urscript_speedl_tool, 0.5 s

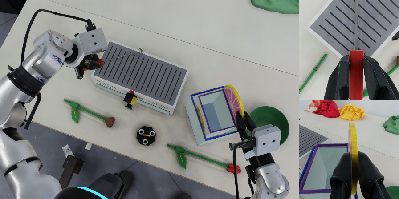R 214 649 142, -26 19 95, 96 1 26, 6. L -138 690 290, 44 89 14, 32 -1 -95, 17. Camera 827, 0 96 26, 100 0 0

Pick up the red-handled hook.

speedl(in_tool([-0.032, -0.001, 0.005, 0.00, 0.00, 0.00]), a=5) # right
rq_move(255) # right
speedl(in_tool([0.000, 0.000, 0.000, 0.00, 0.00, 0.00]), a=5) # left
rq_move(228) # left
